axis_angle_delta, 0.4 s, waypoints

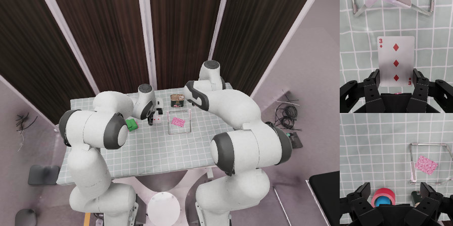R 517 -211 228, 2 0 -100, -8 100 0, 85. L 498 97 82, 0 0 -100, -100 -8 0, 52. Camera -119 -16 1193, 51 -1 -86, -2 -100 0

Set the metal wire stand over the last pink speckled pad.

right position: -2.1 -1.9 1.5; rotation: -0.06 1.00 0.04 1.4; gripper: 8.5
left position: 0.6 0.0 -6.0; rotation: 0.22 0.68 0.69 0.4; gripper: 4.2
